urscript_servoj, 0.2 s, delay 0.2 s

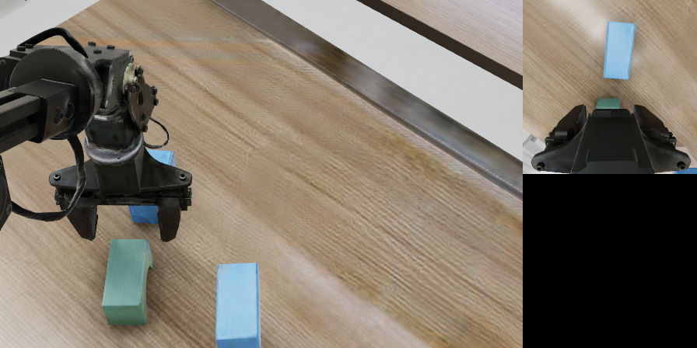R joints 32 6 27 0 54 -13, 246 151 58, 1 2 -100, 69 -72 -1, 51. Camera 42 -189 596, 45 43 -78, 69 -72 0
servoj([0.5546, 0.1121, 0.4785, 0.0012, 0.9441, -0.2316])
rq_move(3)

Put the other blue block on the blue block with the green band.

servoj([0.5736, 0.2517, 0.2447, 0.0022, 1.0460, -0.1745])
rq_move(0)
